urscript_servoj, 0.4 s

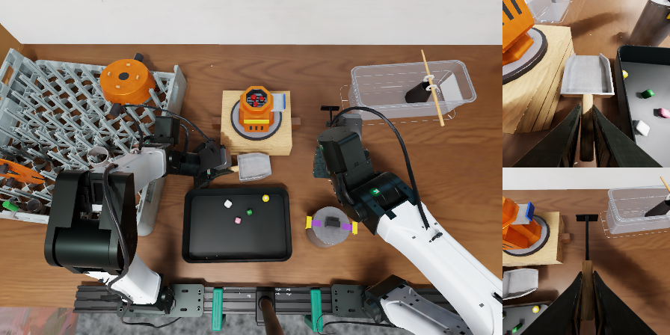R joints 31 74 51 -29 23 24, 328 -145 167, 69 -7 -72, -6 -100 3, 13. L joints -3 107 52 -21 55 74, 320 99 48, 10 -82 -57, -99 -12 0, 14. Camera 64 35 789, 33 1 -94, 1 -100 0
servoj([0.5366, 1.2848, 0.8915, -0.5053, 0.4061, 0.4186]) # right
rq_move(217) # right
servoj([-0.0594, 1.8670, 0.8997, -0.3651, 0.9538, 1.2863]) # left
rq_move(215) # left

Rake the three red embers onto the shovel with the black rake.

servoj([0.6359, 1.4260, 1.0957, -0.5098, 0.4485, 0.4586]) # right
rq_move(255) # right
rq_move(255) # left
